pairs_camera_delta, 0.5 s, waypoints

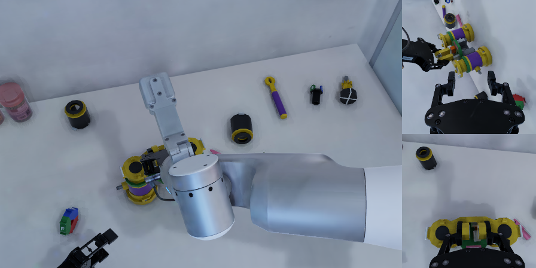R -67 30 719, -27 -17 95, 92 -32 21, 33. L -154 178 639, 56 -37 74, -39 67 63, 49. Camera 744, 0 -54 -84

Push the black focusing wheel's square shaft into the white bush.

R: position x=+13 y=-16 z=-54 rotation rx=+0.0 ry=+1.1 rz=+1.5 grip=+15 | L: position x=+0 y=+0 z=+0 grip=+1
